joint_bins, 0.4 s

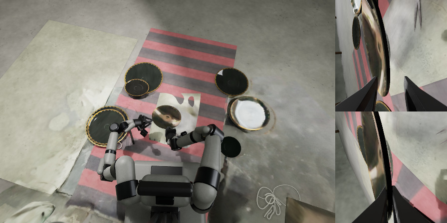R joints -76 9 -122 -93 -122 -29 -56, 419 -5 175, 83 19 -53, -54 1 -84, 5. L joints 0 33 -1 -93 -52 -62 -35, 459 125 183, 32 -79 -53, -38 40 -83, 33. Camera -25 -8 1389, 43 1 -90, 3 -100 0

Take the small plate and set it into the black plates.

128 128 127 128 127 128 129 0 126 119 126 134 117 128 132 97
